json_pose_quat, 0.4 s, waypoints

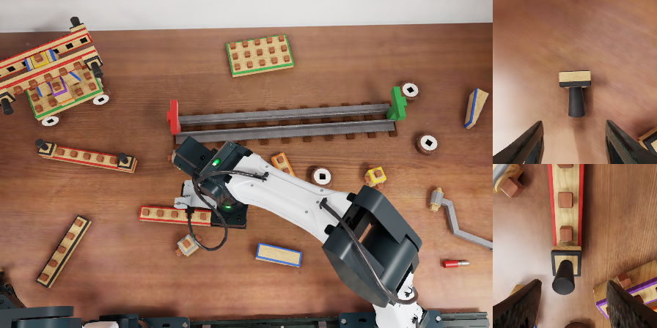R 242 60 74, 0 1 -100, 99 -11 0, 57. L 81 536 46, 54 40 -74, 57 -82 -2, 53. Camera 31 29 898, 35 0 -94, -3 -100 -1
{"right": {"position": [0.242, 0.060, 0.074], "rotation": [0.005, -0.745, -0.667, -0.004], "gripper": 0.057}, "left": {"position": [0.081, 0.536, 0.046], "rotation": [0.119, -0.891, -0.276, -0.341], "gripper": 0.053}}

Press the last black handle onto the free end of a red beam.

{"left": {"position": [0.090, 0.540, 0.027], "rotation": [0.108, -0.889, -0.291, -0.335], "gripper": 0.054}}
